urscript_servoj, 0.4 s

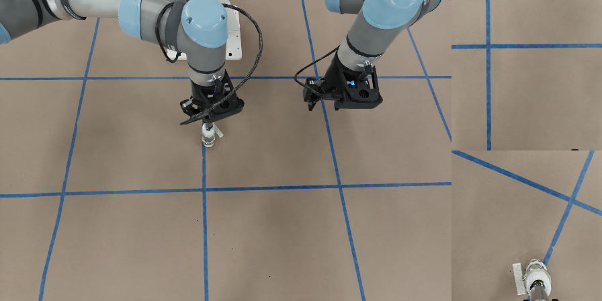R joints 32 -35 89 -104 111 43, 448 9 158, 0 0 -100, 38 -93 0, 26. L joints -47 -113 -117 -77 -122 -53, 453 299 204, 0 0 -100, -2 -100 0, 65. Camera 841 5 812, -41 6 -91, 5 100 5
servoj([0.5498, -0.6133, 1.5530, -1.8095, 1.9378, 0.7505]) # right
rq_move(180) # right
servoj([-0.8289, -1.9667, -2.0362, -1.3476, -2.1288, -0.9328]) # left
rq_move(67) # left

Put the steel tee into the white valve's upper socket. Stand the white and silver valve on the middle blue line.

servoj([0.5462, -0.6214, 1.5447, -1.7937, 1.9349, 0.7535]) # right
rq_move(255) # right
rq_move(69) # left
